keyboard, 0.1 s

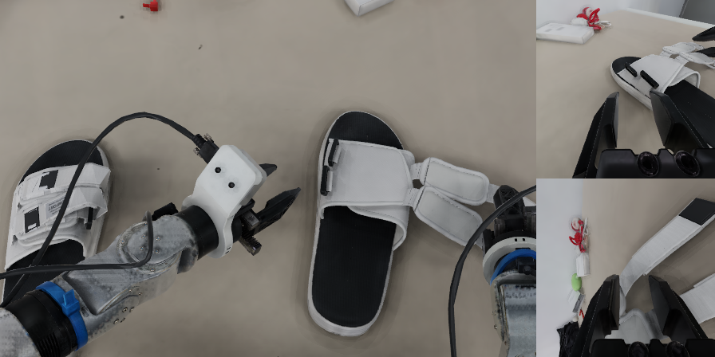R 257 616 275, 19 51 84, 19 82 -54, 32. L 14 584 287, 72 34 61, 65 -1 -76, 31. Camera 661, 0 89 45, 100 0 0

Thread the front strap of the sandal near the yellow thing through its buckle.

R> w3 x10
